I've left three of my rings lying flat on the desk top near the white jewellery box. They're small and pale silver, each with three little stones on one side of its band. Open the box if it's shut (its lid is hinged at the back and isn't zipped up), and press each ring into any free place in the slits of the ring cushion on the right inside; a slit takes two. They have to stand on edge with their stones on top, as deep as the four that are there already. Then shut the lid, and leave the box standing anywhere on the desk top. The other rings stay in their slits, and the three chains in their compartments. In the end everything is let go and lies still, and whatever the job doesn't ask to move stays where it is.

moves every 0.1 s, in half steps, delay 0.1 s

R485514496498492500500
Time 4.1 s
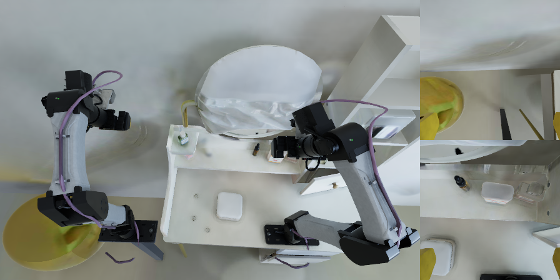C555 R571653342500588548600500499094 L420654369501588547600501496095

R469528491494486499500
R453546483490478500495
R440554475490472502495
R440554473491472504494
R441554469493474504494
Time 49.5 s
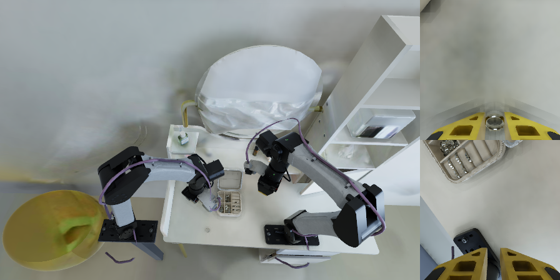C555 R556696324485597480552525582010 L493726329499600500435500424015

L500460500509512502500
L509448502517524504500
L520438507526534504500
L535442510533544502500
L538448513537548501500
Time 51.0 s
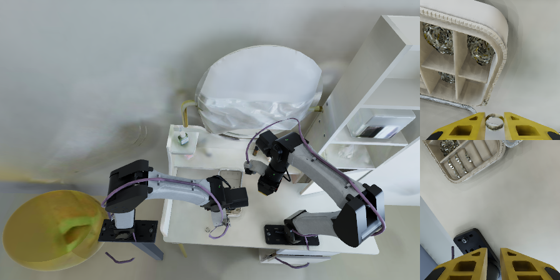C555 R555696324485597480552525582010 L513714325505589545403515482015

L568438485549542500500
L569434479551542498500
L568430473551540498500
L567428469553538497500
R483492488491494504500 L565424464553536497500
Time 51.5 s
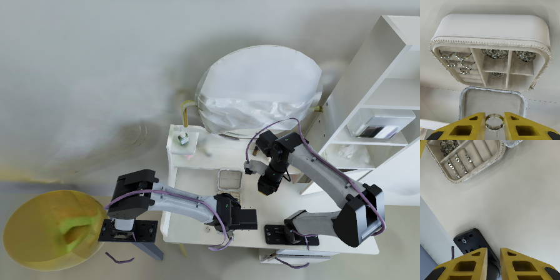C555 R555696324485597480552525582010 L524708319518576562402514511015

R463484476482490509500 L562422458555536497500
R443476460468486514500 L559430453553534499500
R434476448460482514500 L553440454551532500500
R451482452463486509500 L540452470541524500500
R462492452469490508500 L528480487533518502500
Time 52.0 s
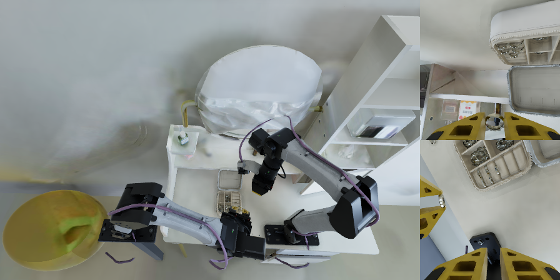C555 R547692321480593469544537582010 L534701308533560573407506537015

R470500454474494504500 L522496497528514504500
R472506453478494503500 L516510500524512506500
R478510460479498499500 L510512500520510507500
R486518466483502498500 L507500502517508504500
R491524471486504495500 L505486503515504501500
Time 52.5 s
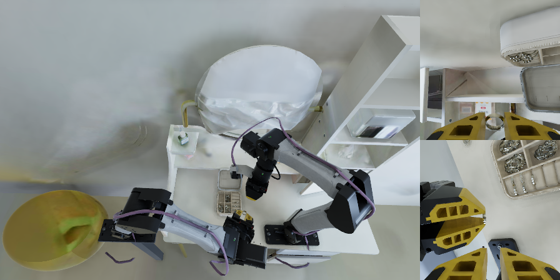C555 R541691315478589459537546581010 L537705307536555576410497544015

R494528475488504495500 L503480503512502497500
R492526477491502496500 L500478502512502497500
R493524479493502498500 L502478501512502497500
R493524479493502498500 L500480502512502497500
R495524481495504497500 L500480502512502497500
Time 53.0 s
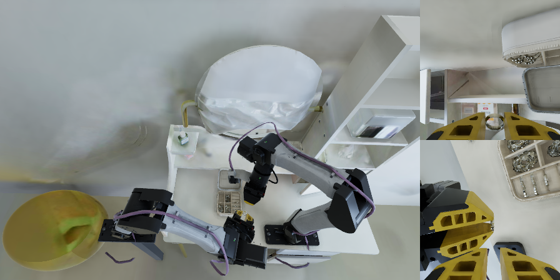C555 R540694312479587456537549579010 L538706307536554576411497545015

R496518484495504497500 L499480502512502497500
R499512488 L499480502512500497500
R500506490 L499480502512500497500
R499506488 L499478502512500497500
R501506487 L500478502510500498500
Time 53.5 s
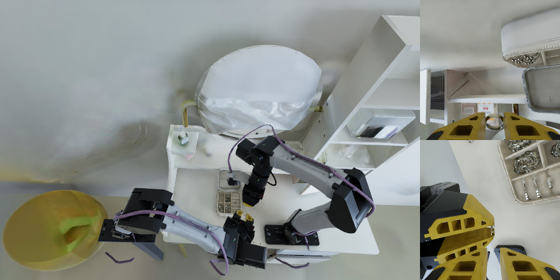C555 R540696312479587456538549579010 L538706307536554576411496545015

R501506487 L500478502510500498500
R501506487 L500480502510500498500
R501506487 L500478502510502498500
R501506487 L500478502510502498500
R501506487 L500478502510500498500
R501506487 L500478500509500496500
R502506489 L500478500509500496500
R502504493 L500478502510500498500
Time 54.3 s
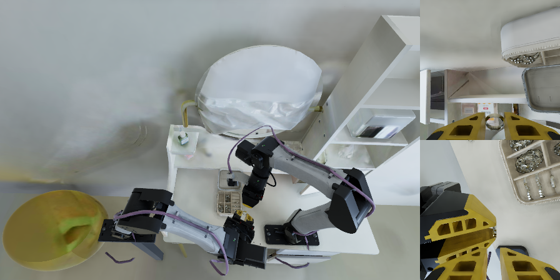C555 R539696311479587455539550578010 L538706307536554576411496545015

L500478502510500498500
L500478502510500498500
L500478502509500496500
L502478501509500496500
L502480501509502496500
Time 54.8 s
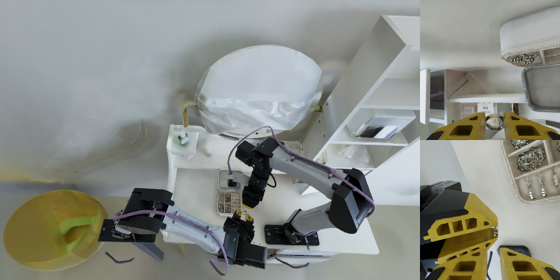C555 R540697310479587455539550577010 L537706307536553576411496545015

L502482500507502496500
L502482500507502496500
L500482500508500498500
L500482500508500498500
L500482500508500498500
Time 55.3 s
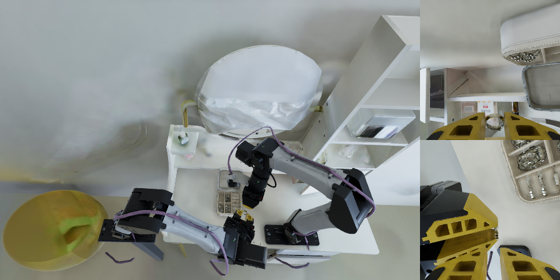C555 R540697310479587455539550577010 L538705307536553577411496545015

L500482500507502496500
L502482500507502496500
R498510499 L500490500503500497500
R497518497 L498496500502500500500
R497520495 L498498500
R495518495
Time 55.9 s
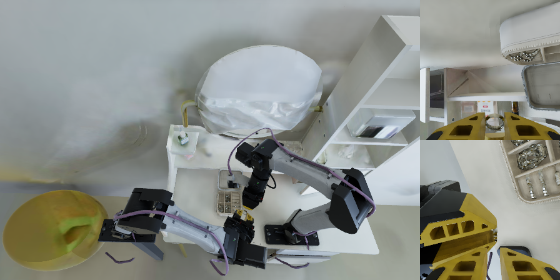C555 R540699309480586454539550577010 L538705307536553577411495545015

R493516498
R493514498
R493514496
R493514496502500500500
R493510498
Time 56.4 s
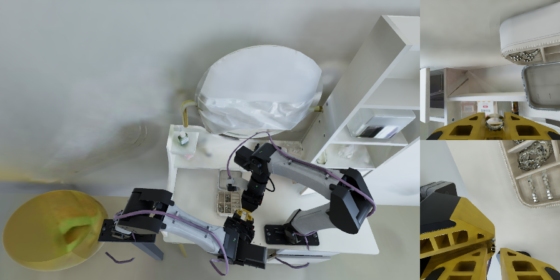C555 R539702308480586454539550577010 L538705307536553577411495545015

R494506501
R497504503 L500496502
R498502500502500500495 L500496502
R498502500500500500495 L500496502
R500502500500498500495 L500494502
